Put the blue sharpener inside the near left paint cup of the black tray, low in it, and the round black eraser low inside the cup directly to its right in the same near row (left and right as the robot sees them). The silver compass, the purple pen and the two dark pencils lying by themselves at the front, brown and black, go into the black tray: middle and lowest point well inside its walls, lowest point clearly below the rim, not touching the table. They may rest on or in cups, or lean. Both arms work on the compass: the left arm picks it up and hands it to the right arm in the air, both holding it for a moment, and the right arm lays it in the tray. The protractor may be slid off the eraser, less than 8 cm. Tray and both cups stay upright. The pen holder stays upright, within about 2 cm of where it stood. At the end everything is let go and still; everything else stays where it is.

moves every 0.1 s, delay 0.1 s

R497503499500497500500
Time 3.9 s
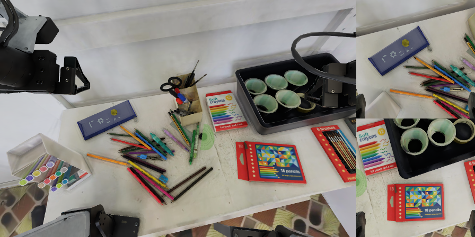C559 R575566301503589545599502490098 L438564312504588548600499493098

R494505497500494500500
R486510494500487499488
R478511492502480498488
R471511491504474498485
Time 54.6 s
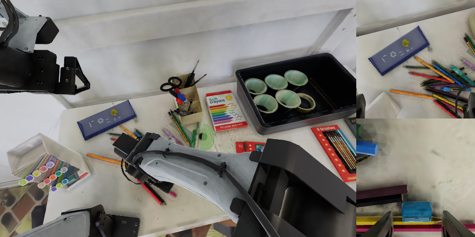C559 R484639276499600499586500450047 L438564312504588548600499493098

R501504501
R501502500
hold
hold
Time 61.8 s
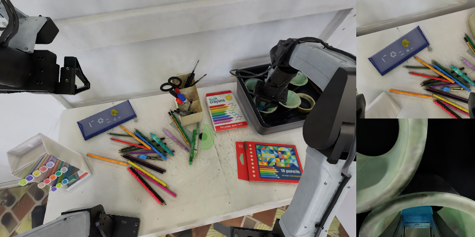C559 R576632341499600500591501459026 L438564312504588548600499493098

R503501499
hold
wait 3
R500500500499500500514
R500500500499500500507
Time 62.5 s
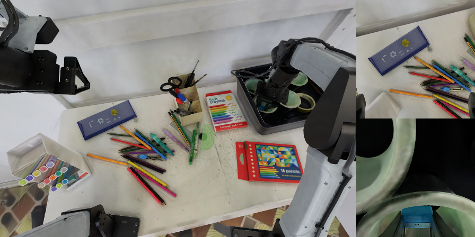C559 R577633341499600500591501458026 L438564312504588548600499493098

R500499501500500500505
R500497502
R499497501
R499497501
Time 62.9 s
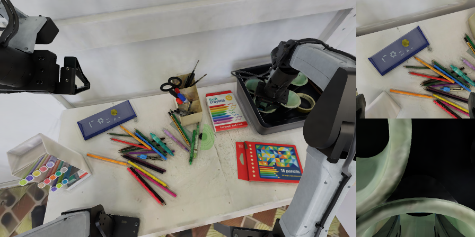C559 R577633341499600499591500458033 L438564312504588548600499493098

R500497502
R500492503501500500486
R500488504501500500486
R500479506501500500494
R501473507
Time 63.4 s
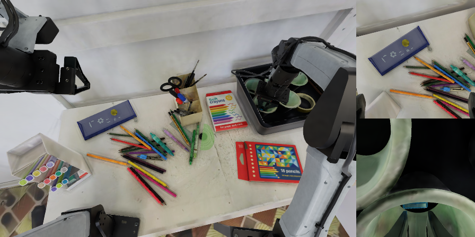C559 R577631340499600498591500458019 L438564312504588548600499493098

R500463507
R499454506503499499500
R488461499506498498507
R476473493509497497507
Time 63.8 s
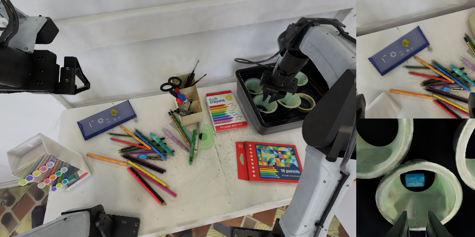C559 R577620341499600498591500458021 L438564312504588548600499493098

R466477482509496497500
R457474478510495497510
R456476477511495497510
R459483475511496497505
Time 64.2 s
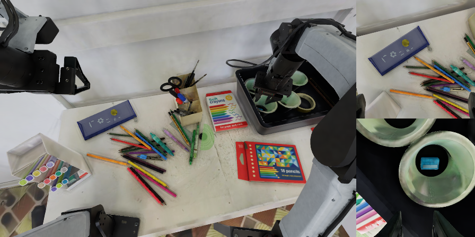C559 R568616336501600506593501463033 L438564312504588548600499493098

R470488480508497497500
R471493479507497497512
R469497479509497497512
R463499474509496497505
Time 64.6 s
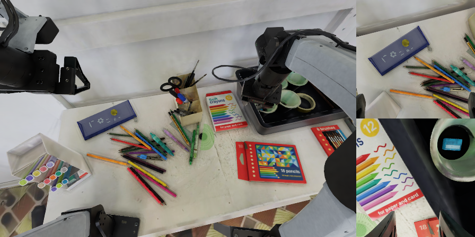C559 R557615330503599514595501467044 L438564312504588548600499493098

R471496479508498498500
R473499480508498498513
R472505480509498497513
R467509475509497497506
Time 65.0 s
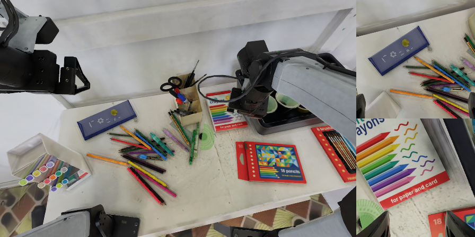C559 R547617324505597522596502472056 L438564312504588548600499493098

R475505479507498498500
R476502479507499498500
R473502479509499497500
R466504475510498497500
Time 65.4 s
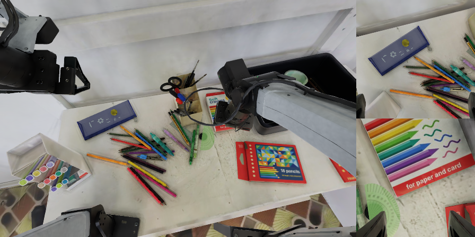C559 R537621318506596528597501477059 L438564312504588548600499493098

R475502480509499498500
R482505484508500498500
R485508486507501498500
R485510485506500498500
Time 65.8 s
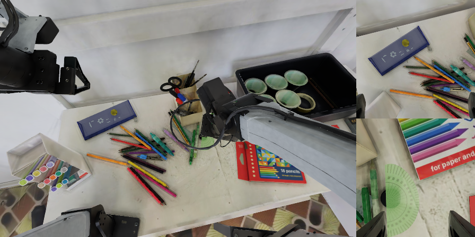C559 R528624312507593535598500481059 L438564312504588548600499493098

R487508487506500499500
R490506489506500499500
R493503491505501499500
R496503494504501499500
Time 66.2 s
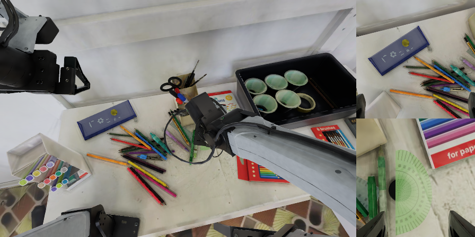C559 R524629309507592539598499483059 L438564312504588548600499493098

R498504496503501500500
R500506496
R500509495
R499510495
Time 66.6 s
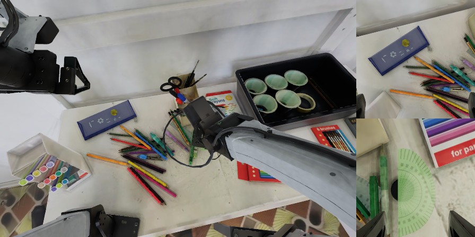C559 R523630309507591541598500482059 L438564312504588548600499493098

R500510494
R500509493
R500506494
R500504495
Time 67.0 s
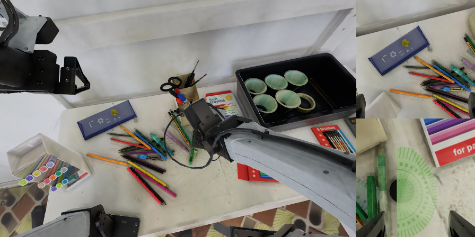C559 R523631309507591541598501482059 L438564312504588548600499493098

R500504495
R500504495
R500504495
R500502496
R499500498
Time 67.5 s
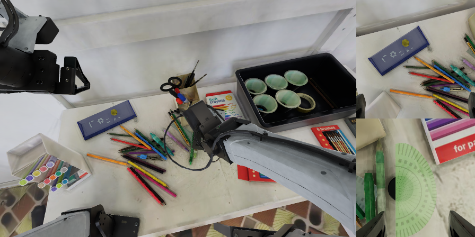C559 R523632308508591541598500482059 L438564312504588548600499493098

hold
hold
hold
hold
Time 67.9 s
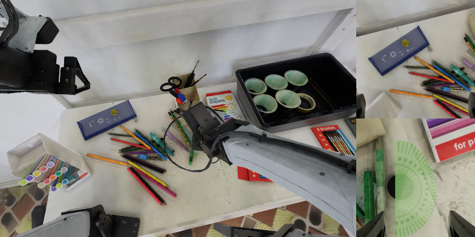C559 R523633307508591541598499482059 L438564312504588548600499493098

R500503500
R499507500
R500512500
R500515499
R501516498
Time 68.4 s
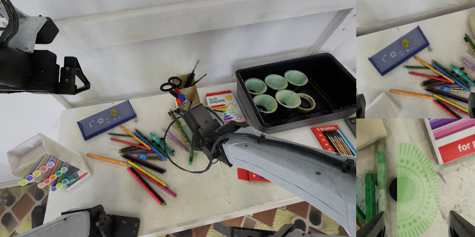C559 R522634308507590543598501482059 L438564312504588548600499493098

R501513498
R500511499
R500511499
R501509498
